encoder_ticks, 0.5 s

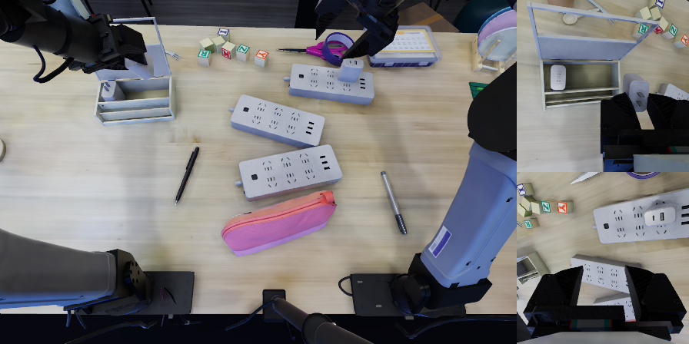R joints 8 123 124 -74 -17 33, 467 -119 164, 23 34 -91, -32 -86 -40, 68. L joints 13 91 74 -41 23 -4, 412 274 157, 56 -25 -79, 8 -93 35, 28. Camera 16 41 522, 40 -2 -91, 1 -100 3
2142,3452,3456,1211,1851,2422,68,2201,3086,2884,1586,2305,2005,28

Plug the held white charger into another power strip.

2157,3486,3537,1093,1595,2582,88,2215,2964,2697,1828,2604,1871,12
